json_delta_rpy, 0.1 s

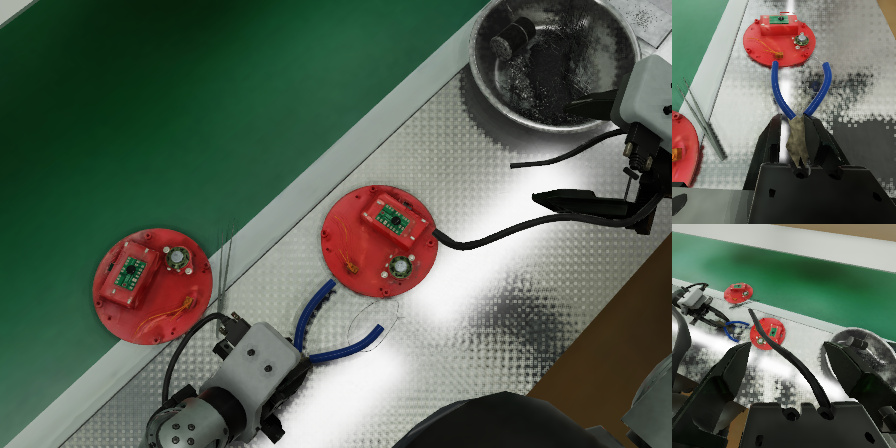R 173 -274 206, 74 34 -58, 39 -92 -5, 82. L 227 -14 19, 3 -77 -64, -100 -6 2, 23. Camera 126 24 729, 23 -22 -95, -68 -73 0

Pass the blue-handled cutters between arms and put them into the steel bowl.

{"left": {"position": {"x": 0.1, "y": 0.3, "z": -1.2}, "grip": 0.00}}
